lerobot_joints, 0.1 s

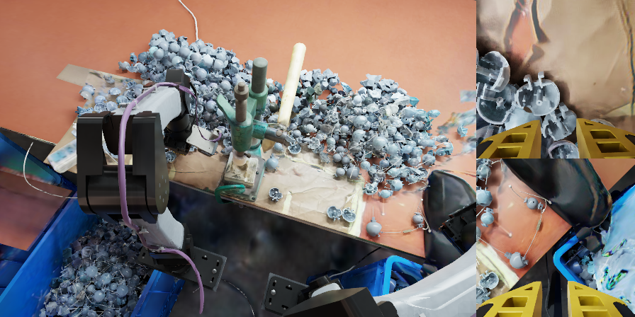R joints -49 69 68 -65 -2 -3, 180 -358 208, 29 -29 -91, -71 -71 0, 13. L joints 18 94 58 -47 -3 108, 287 263 55, 11 8 -99, -99 -1 -11, 21. Camera -35 1 702, 44 14 -88, 31 -95 0
{"right_j1.pos": -48.8, "right_j2.pos": 68.8, "right_j3.pos": 68.0, "right_j4.pos": -65.3, "right_j5.pos": -1.5, "right_j6.pos": -3.4, "right_grip.pos": 14, "left_j1.pos": 18.2, "left_j2.pos": 94.3, "left_j3.pos": 58.4, "left_j4.pos": -46.8, "left_j5.pos": -2.6, "left_j6.pos": 107.8, "left_grip.pos": 23}

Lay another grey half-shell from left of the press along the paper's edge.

{"right_j1.pos": -48.8, "right_j2.pos": 68.8, "right_j3.pos": 68.0, "right_j4.pos": -65.3, "right_j5.pos": -1.5, "right_j6.pos": -3.4, "right_grip.pos": 14, "left_j1.pos": 17.8, "left_j2.pos": 94.2, "left_j3.pos": 59.2, "left_j4.pos": -45.1, "left_j5.pos": -0.7, "left_j6.pos": 108.1, "left_grip.pos": 22}
